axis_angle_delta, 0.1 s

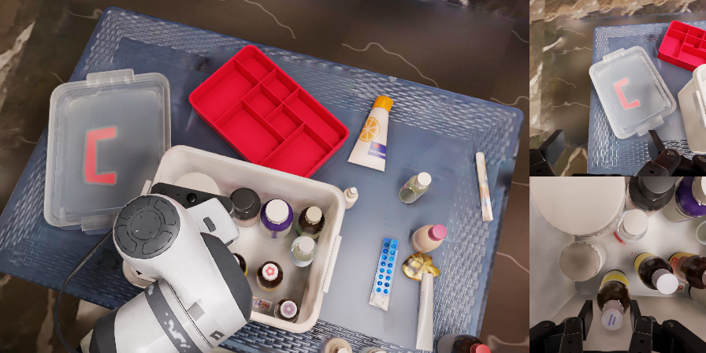R 358 60 158, 0 1 -100, 9 -100 -1, 43. L 351 401 397, 50 -1 -86, -3 -100 -1, 88. Camera 297 -89 999, 29 9 -95, 31 -95 0

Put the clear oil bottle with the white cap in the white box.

right position: 0.9 -1.7 4.5; rotation: -0.39 0.92 -0.04 0.6; gripper: 4.4
